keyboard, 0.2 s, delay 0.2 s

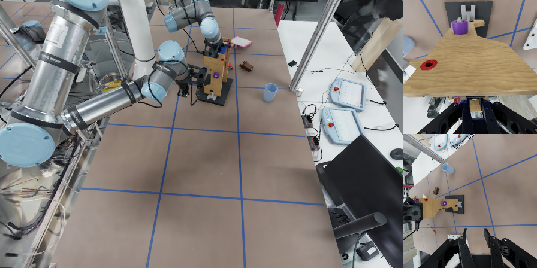R -58 663 726, 13 89 44, -25 45 -85, 47. L 101 693 1122, 22 70 68, -95 0 31, 25. Camera 1008, 0 82 58, 100 0 0

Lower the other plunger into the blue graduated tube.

R> x1 L> z22
